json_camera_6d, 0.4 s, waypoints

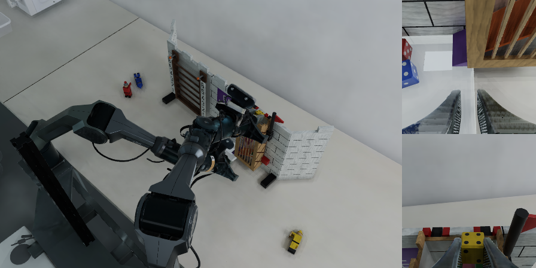R 149 -48 984, 67 -22 71, 67 58 -46, 20. L 82 88 1174, 50 7 86, 68 58 -44, 17. Camera 1010, -1 -61 -79
{"right": {"position": [0.149, -0.048, 0.984], "rotation": [0.309, -0.786, -0.536, 0.674, 0.579, -0.459], "gripper": 0.020}, "left": {"position": [0.082, 0.088, 1.174], "rotation": [0.527, -0.814, -0.246, 0.685, 0.578, -0.444], "gripper": 0.017}}

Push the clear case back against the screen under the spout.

{"right": {"position": [0.149, -0.049, 0.983], "rotation": [0.309, -0.786, -0.536, 0.673, 0.579, -0.460], "gripper": 0.000}, "left": {"position": [0.018, 0.059, 1.112], "rotation": [0.522, -0.816, -0.248, 0.685, 0.575, -0.448], "gripper": 0.018}}
